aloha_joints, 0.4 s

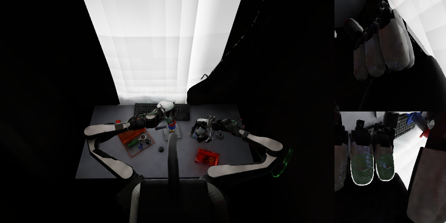R joints -28 -36 51 16 -22 -18, 327 -143 146, -26 92 -29, -77 -2 64, 42, tips 37 103 77, 40 38 86, 18 74 8, 34 71 -5, 48 69 -18. L joints 6 -66 41 70 47 -29, 413 -4 214, -13 -68 -73, 98 -20 1, 40, tips 29 -102 90, 32 -39 97, 16 -73 20, 28 -76 2, 48 -71 -4. Camera -169 15 1170, 55 1 -83, 2 -100 0
[0.102, -1.147, 0.718, 1.215, 0.815, -0.507, 0.42, 0.029, -0.102, 0.090, 0.032, -0.039, 0.097, 0.016, -0.073, 0.020, 0.028, -0.076, 0.002, 0.048, -0.071, -0.004, -0.494, -0.629, 0.884, 0.278, -0.389, -0.322, 0.44, 0.037, 0.103, 0.077, 0.040, 0.038, 0.086, 0.018, 0.074, 0.008, 0.034, 0.071, -0.005, 0.048, 0.069, -0.018]

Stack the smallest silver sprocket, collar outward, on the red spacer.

[-0.040, -1.087, 0.668, 1.082, 0.790, -0.327, 0.48, 0.029, -0.101, 0.090, 0.032, -0.039, 0.097, 0.016, -0.073, 0.020, 0.028, -0.076, 0.002, 0.048, -0.071, -0.004, -0.411, -0.735, 0.977, 0.422, -0.663, -0.256, 0.34, 0.037, 0.104, 0.077, 0.040, 0.038, 0.086, 0.018, 0.074, 0.008, 0.034, 0.071, -0.005, 0.048, 0.069, -0.018]
